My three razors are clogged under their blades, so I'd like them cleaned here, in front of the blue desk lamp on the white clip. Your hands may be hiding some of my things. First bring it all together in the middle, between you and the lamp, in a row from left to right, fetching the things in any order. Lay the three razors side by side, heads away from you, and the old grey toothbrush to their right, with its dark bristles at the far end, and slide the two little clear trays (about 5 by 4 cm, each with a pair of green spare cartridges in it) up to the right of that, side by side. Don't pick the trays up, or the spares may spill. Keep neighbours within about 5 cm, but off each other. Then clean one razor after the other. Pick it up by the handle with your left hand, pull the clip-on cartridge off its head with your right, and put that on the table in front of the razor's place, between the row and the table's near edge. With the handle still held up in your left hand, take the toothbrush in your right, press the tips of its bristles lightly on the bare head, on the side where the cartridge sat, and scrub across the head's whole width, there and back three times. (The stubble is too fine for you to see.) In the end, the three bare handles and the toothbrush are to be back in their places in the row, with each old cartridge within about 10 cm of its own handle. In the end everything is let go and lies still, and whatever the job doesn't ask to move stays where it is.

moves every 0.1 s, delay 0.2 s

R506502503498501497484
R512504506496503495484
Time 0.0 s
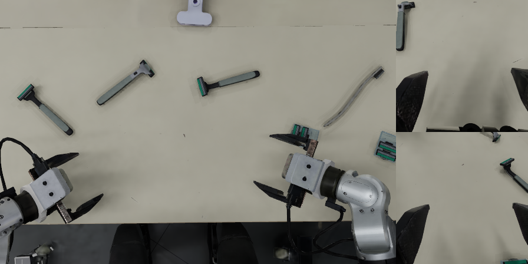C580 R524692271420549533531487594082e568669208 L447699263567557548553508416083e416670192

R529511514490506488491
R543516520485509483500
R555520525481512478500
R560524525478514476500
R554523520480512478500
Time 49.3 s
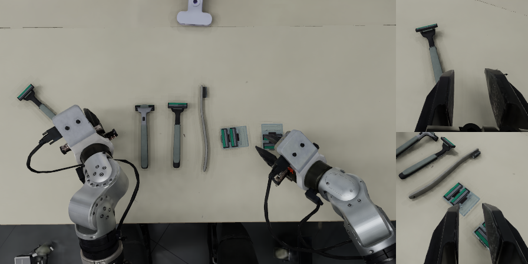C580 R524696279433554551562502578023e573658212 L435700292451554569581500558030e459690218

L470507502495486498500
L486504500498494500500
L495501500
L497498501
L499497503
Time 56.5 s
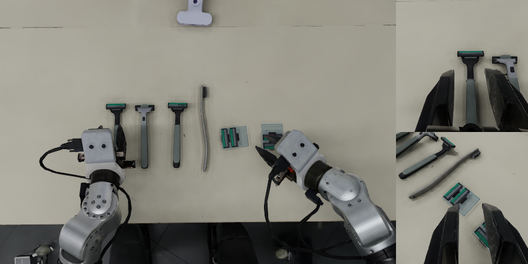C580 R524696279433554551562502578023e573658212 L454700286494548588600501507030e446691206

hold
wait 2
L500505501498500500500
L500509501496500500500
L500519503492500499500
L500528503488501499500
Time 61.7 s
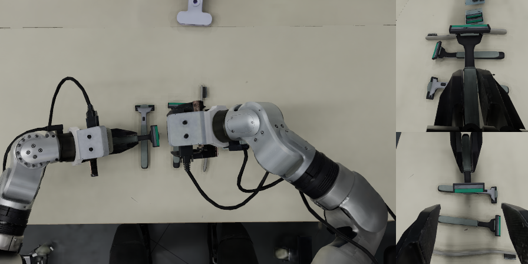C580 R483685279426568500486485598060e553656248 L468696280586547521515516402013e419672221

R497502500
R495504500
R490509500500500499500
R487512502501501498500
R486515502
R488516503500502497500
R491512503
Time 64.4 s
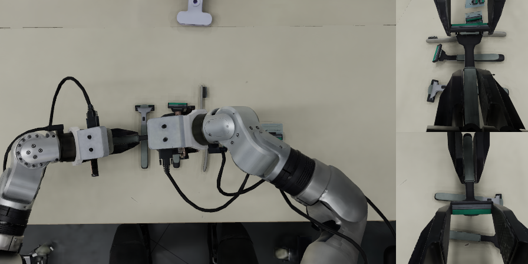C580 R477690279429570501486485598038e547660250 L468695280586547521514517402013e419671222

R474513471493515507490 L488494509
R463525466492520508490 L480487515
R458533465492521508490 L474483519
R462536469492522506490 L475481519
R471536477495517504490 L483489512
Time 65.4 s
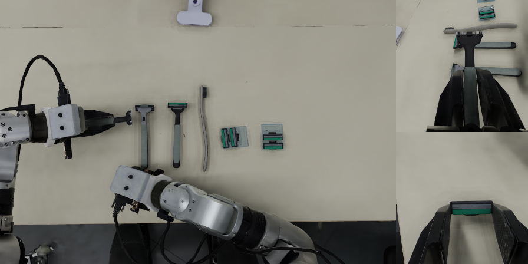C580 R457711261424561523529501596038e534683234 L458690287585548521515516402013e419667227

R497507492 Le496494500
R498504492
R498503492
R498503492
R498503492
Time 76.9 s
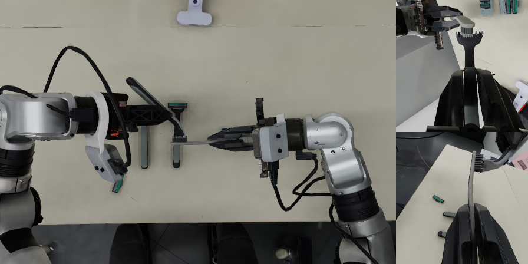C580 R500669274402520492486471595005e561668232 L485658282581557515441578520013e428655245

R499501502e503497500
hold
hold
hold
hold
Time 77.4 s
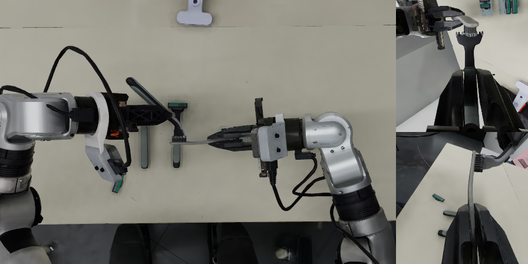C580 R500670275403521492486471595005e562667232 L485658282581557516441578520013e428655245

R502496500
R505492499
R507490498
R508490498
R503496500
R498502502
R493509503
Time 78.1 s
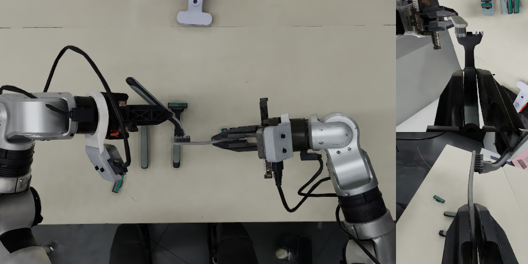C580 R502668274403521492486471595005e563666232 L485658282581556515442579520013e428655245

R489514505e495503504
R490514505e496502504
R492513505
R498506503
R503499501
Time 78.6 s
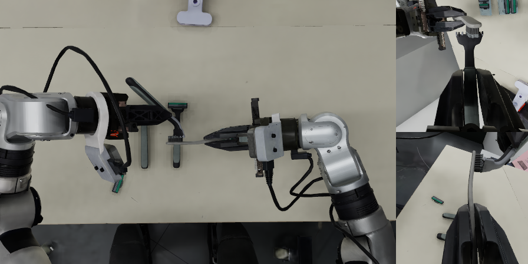C580 R498671275402520492486471595005e562667233 L485659282581557516441578520013e428655245

R510492499
R513487497
R512486497
R509488498 L499502500
R503495500
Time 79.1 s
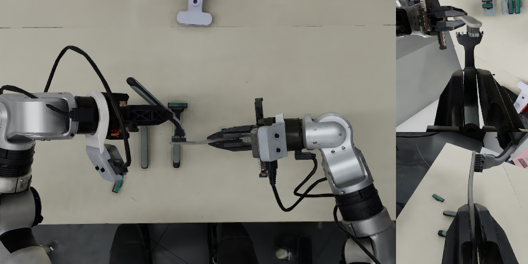C580 R500669274403521492486471595005e563666232 L485658282582556515442579520013e428655245

R499501502
R493508504
R490514505
R490514506e495503504
R493512506e497501504 L501498499
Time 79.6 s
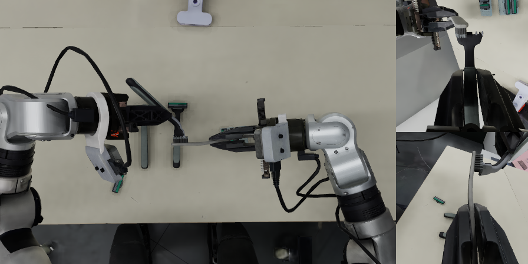C580 R500669274402520492486471595005e563666232 L485659282581557515441578520013e428655245

R499505503 L501497499
R504499501 L501498499
R509492500
R513487498
R513487498
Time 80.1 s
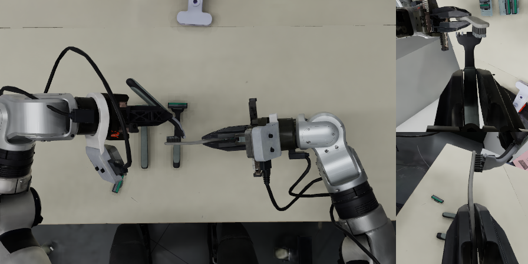C580 R498671274403521492486471595005e562666233 L485658282581556515442579520013e428655245

R510488499 L498502501
R503495501 L499502501
R499501502
R493507504
R490513506
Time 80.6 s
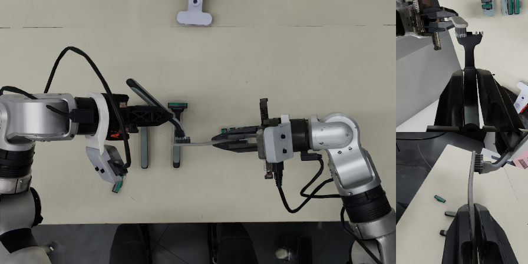C580 R501668274403521492486472595005e564664232 L485658282581556515442579520013e428655245

R490514506
R493513506 L501498500
R499505504 L501498500
R504499502 L501498499
R510492499 L501498499
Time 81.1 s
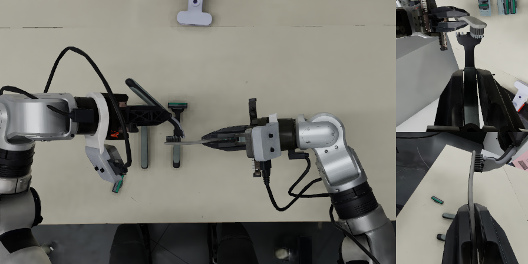C580 R497672275402520492486471595005e562666233 L485659282580557516441578520013e428655245

R513487498
R513486498
R510488498 L499502501
R504495500 L499502500
R498501502 L499502500
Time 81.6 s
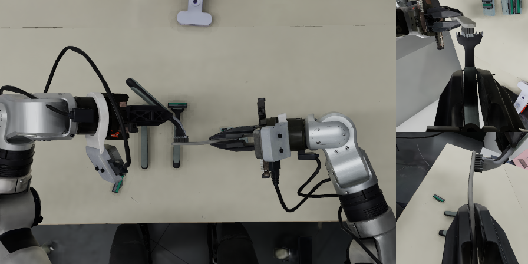C580 R501668274403521492486472595005e564664232 L485658282582556515442579520013e428655245

R495505502
R494508502
R497507502
R499505502
R501504502
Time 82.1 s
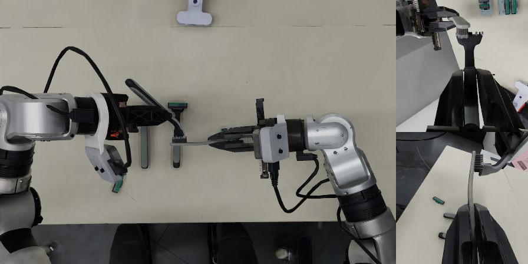C580 R500669274402520492486471595005e563665232 L485659282581557515441578520013e428655245

R501503502
R501503502e502496500
R501503502
hold
hold
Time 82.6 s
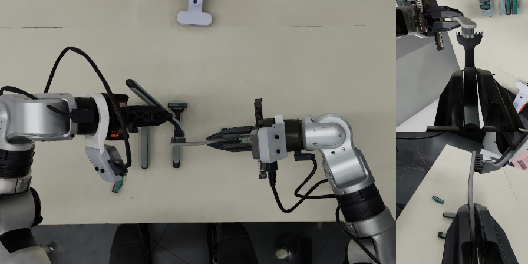C580 R500670274402521492486471595005e563665232 L485658282581557515441578520013e428655245

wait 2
R501500496
R500502491
R500506486499504500496 L499500501
R499510480499506500496 L499500501500499499490
R496515487496515500496 L497504502496493495490
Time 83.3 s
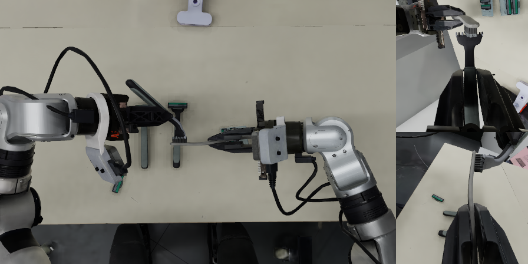C580 R500671273402521497491472596005e565664229 L485658281581557515442578521013e428656244

R493517497494522501496 L495507504493488491490
R493521509492530500496 L491510506490481486490
R494523519490536499496 L489510506488476482490
R496524525490541499496 L488512504487474479490
R492526517488537500496 L485511510486470478490
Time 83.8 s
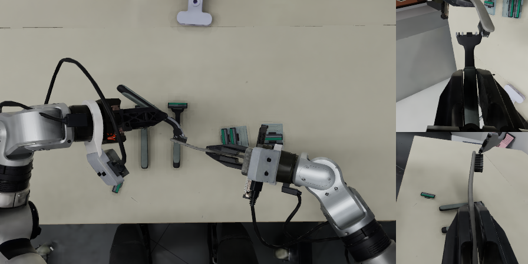C580 R500679274407522528524481595005e568666220 L483663282585548522450587502013e426663238

R493529516487537500496 L485510510486469477490
R493531516487537500496 L484511511486469478490
R492530515487537499496 L483512510486469478490
R492531515487537499496 L482515510485469479490
R493532512486533498496 L482516509484470479490
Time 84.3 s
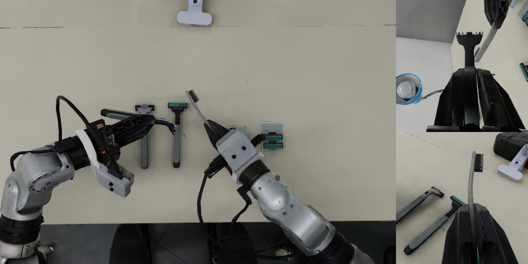C580 R499690287442531576578495562005e560676219 L477672283583526550491593465013e426679219

R496535511485530497496 L482517508484470479490
R496538506484520496496 L482519506484470479490
R495540502484512497496 L482521505483470479490
R495536499487504498496 L484522504483471480490
R491530496490499500496 L485522503482472480490
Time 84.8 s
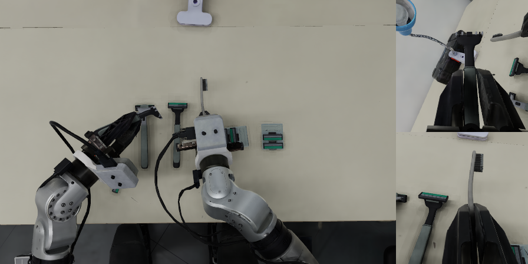C580 R498704294485550585598499518005e539687223 L469679286560516579544575451013e438689204

R490519496495497501496 L485523503482472480490
R487511497498496502496 L486523502482472479490
R486503497500496503496e499500500 L492516500488483487490e517501497
R486502495500495502496e500500500 L498508497494493496490e498500498
R486501494500495502496 L497510498492490492490
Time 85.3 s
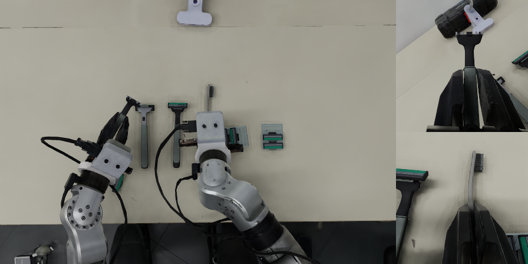C580 R500714295492560580599498512005e536687225 L461689289525524594586539467013e453692199

R487501494500495502496e499501498 L502507498494491491490e509500500
R487501494500495502496e498501498 L502505498496495495490e503500500
R487501494500495502496e498501498 L505500498e492500499
R489501495499496501496e499501498 L507499498e491500499
R493502495499497501496 L502506499494491491490
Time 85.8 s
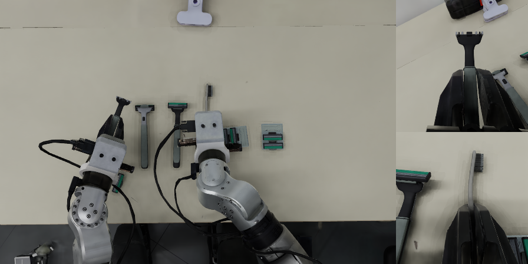C580 R499714295490559580599499513005e536687225 L458692289517529594592531475013e455692200

R496502497e499501499 L501506499494491491490e510500503
R498501498e500500499 L500505498496495495490e502500502
Re500500499 L501501498e490500500
Re500500500 L504500498e490500500
L499508499494491492490
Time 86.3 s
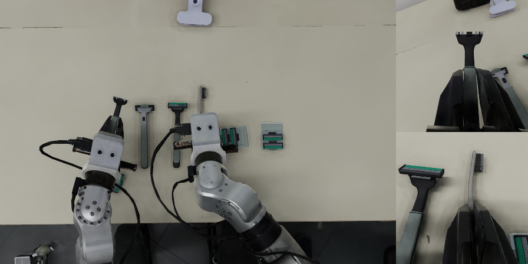C580 R496714294487559579599500516005e536687225 L458694289511532594596523481013e456692201

Re500500500 L499507500494491492490e508500506
Re500500500 L499505499495495495490e502500504
Re500500500 L498502499e490500501
Re500500500 Le490500500
Re500500500 Le490500500
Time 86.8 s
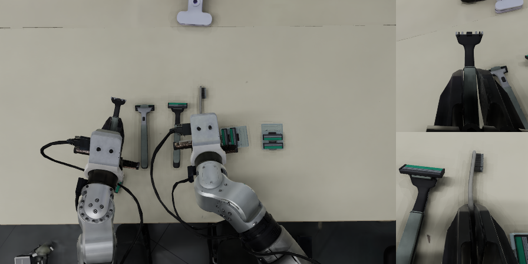C580 R496714294487559579599500516005e536687225 L457696289506537593598515488013e456692203

L497507500494491493490
Re500500500 L497507500495491493490e509500506
Re500500500 L496506499496494496490e502500503
Re500500500 L496504499e490500501
L496507500496494496490
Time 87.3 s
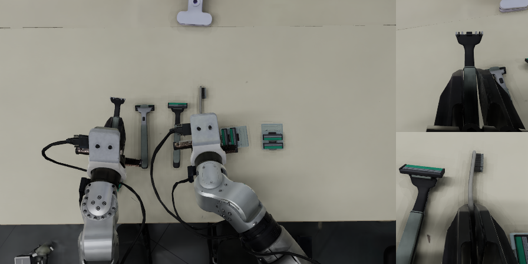C580 R496714294487559579599500516005e536687225 L456697289502540592600508495013e457692204

Re500500500 L497505500496495496490e502500505
Re500500500 L498505500497497497490e498500503
Re500500500 L498504499e491500501
L496506500496495496490
L497505500496495496490
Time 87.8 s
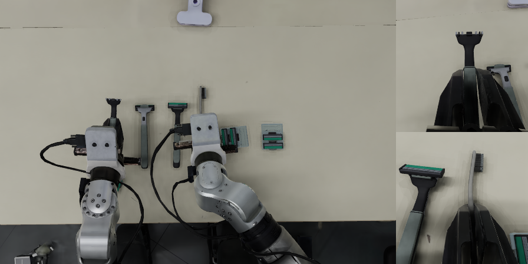C580 R496714294487559579599500516005e536687225 L456698289499543590600504499013e457692205

L497505500497496498490
L498504499
L499502500
hold
hold
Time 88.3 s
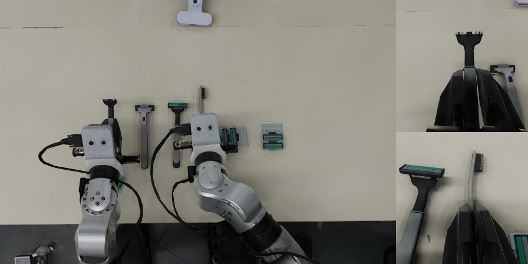C580 R496714294487559579599500516005e536687225 L454699289496545589600501504012e457692206

hold
hold
hold
hold
R500500500500500500520 L500504500498500500490
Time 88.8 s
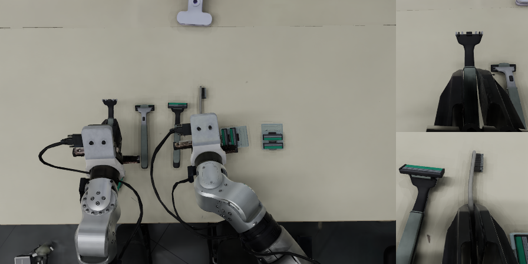C580 R496714294487559579599500516005e536687224 L454700289496546589600501504012e457692207

R500500500500500500520 L500508500496500500490
R499496500501500500514 L500519499492500500490
R498492500503499501500 L499528499488500500490
R499479500507499501500 L499531499488500500490
R499466502511499502500 L499530499489500500490
R508457500513493503500 L499523498493500500490
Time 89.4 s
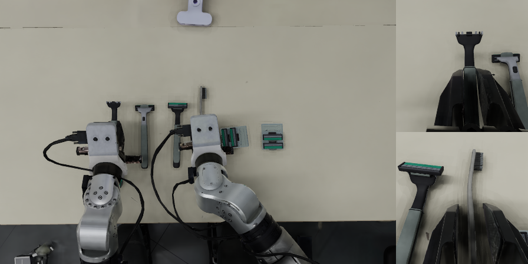C580 R497714293487559579599499517024e538687224 L455706289496554584600501504012e457692208

R515454497513487504500 L499514500497500500490
R528461488507476504500 L499506501
R533466483503467505500 L499503500
R540471479500462504500
R537469480500461505500
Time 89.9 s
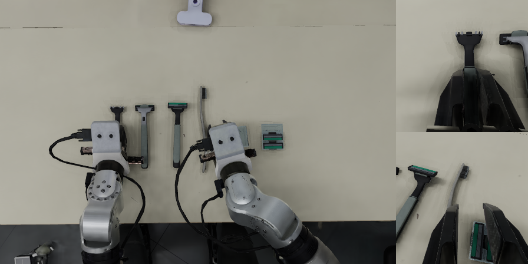C580 R506705288470554579593496537024e552681220 L455714289496560580600501504012e457692209

R531469488502468505500
R527472495504475504500
R515477503506486503500
R508482508507494501500
R502485510507498501500
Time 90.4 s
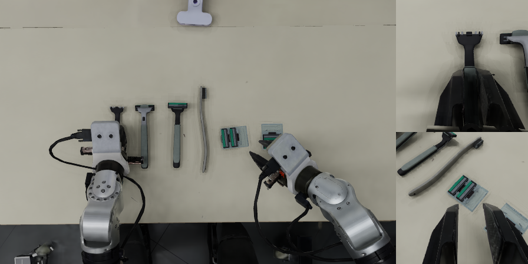C580 R523700277436558550565506576024e572661212 L455714289496560580600501504012e457692209

R503487510507500500500
R503487510506500500500
R502487510506501500500
R502490507505501500500
R501493505503500500500
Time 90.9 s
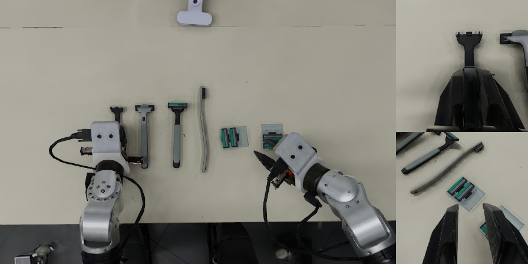C580 R524698278433555549562505578024e573660212 L455714289496560580600501504012e457692208

R500496502
hold
hold
hold
L500500500500500500520
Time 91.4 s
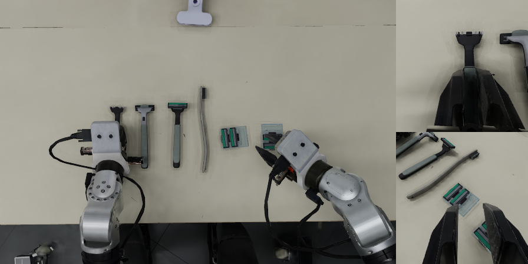C580 R524696279433554552562502578024e573660212 L455714288496560580600501504012e457692208

L500500500500500500519
L500495500501500500514
L500491500503500500500
Re500500500 L500493500e498500498
L502482501507500500500
L505470502511500500500
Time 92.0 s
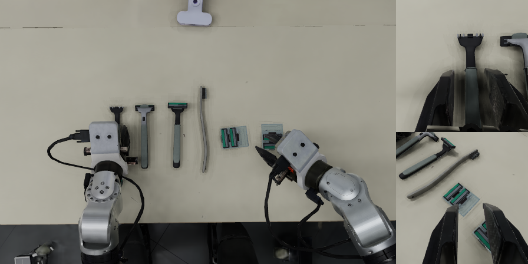C580 R524696279433554551562502579024e573660212 L454712288496559581600501504030e457692208

Re500500500 L504474502509500500500e498500497
Re500500500 L504486502505500499500e496500500
Re500500500 L504496501e494500501
Re500500500 L503498501e494500501
L516489501504501500500
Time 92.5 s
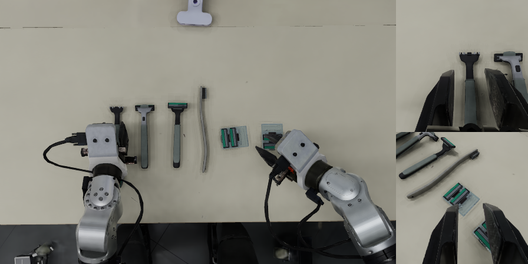C580 R524696279433554551562502579024e573660212 L455705289495552586600501505030e456692207

Re500500500 L515489502504501500500e503500501
Re500500500 L510491502503500500500e500500501
Re500500500 L502497501e494500501
L516489501504500500500
Re500500500 L516490501504501499500e503500501
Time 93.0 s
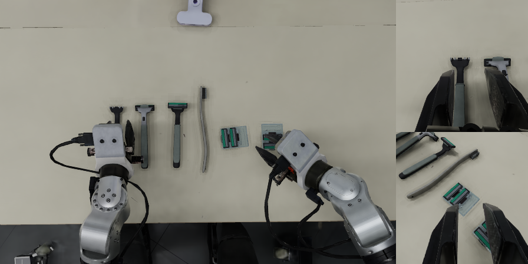C580 R524696279433554551562502579024e573660212 L458703289495549587600502505030e456692207

Re500500500 L510492501503500499500e499500502
Re500500500 L502496501e494500502
L516497502
Re500500500 L516497502e504500503
Re500500500 L511500501e499500503
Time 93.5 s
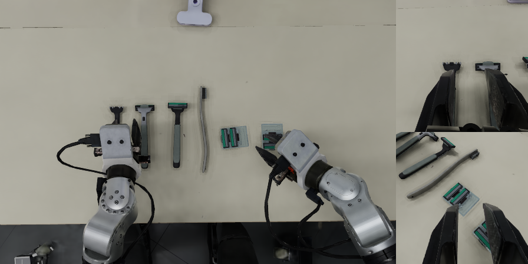C580 R524696279433554551562502579024e573660212 L461700289494546588600502506030e455692208

Re500500500 L502501500e493500501
Re500500500 L502501500e493500502
L515499501
L515500501
L510500501
